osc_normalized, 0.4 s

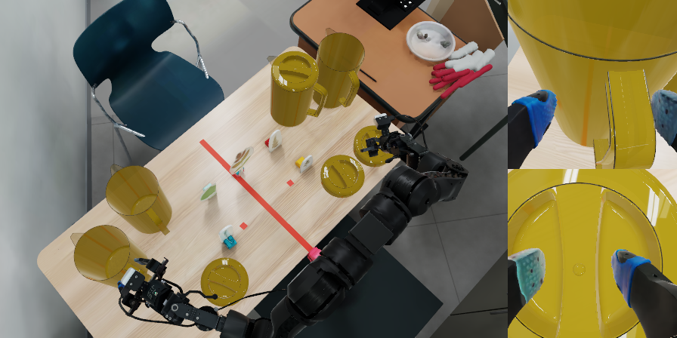R 177 -430 40, 42 -22 -88, -47 -89 0, 43. L 380 428 221, 89 19 -42, 22 -97 4, 63. Camera 24 312 1415, 26 -26 -93, -71 -71 0

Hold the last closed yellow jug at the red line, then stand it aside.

[0.002, 0.008, 0.080, 0.002, 0.003, 0.002, 0.05, -0.072, -0.015, 0.027, -0.006, -0.001, -0.001, -0.37]
